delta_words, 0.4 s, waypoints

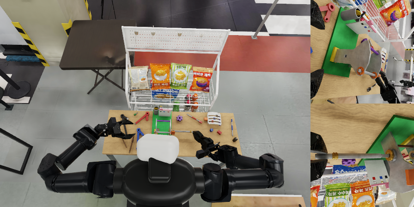R 294 1270 497, -46 43 78, 2 -87 49, 11. L -132 1200 496, 85 47 24, 28 0 -96, 80. Camera 1347, 1 86 50, 100 -1 0

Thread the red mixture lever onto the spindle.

R left 14 tipaway 0 close 11 L right 1 away 1 open 1
